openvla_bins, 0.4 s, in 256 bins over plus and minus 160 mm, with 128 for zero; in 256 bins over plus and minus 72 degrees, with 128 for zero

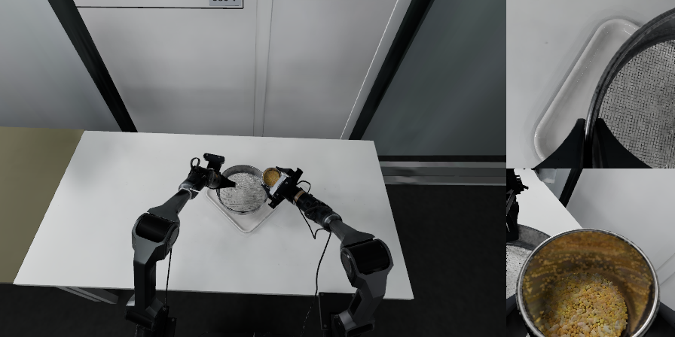R 68 34 1027, -61 -48 63, 63 -78 2, 74. L -134 54 1132, 14 14 98, 97 19 -17, 6. Camera 1058, 2 -55 -83

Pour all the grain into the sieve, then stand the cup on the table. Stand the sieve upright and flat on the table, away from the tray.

104 108 137 139 127 113 86 128 128 128 128 128 128 0
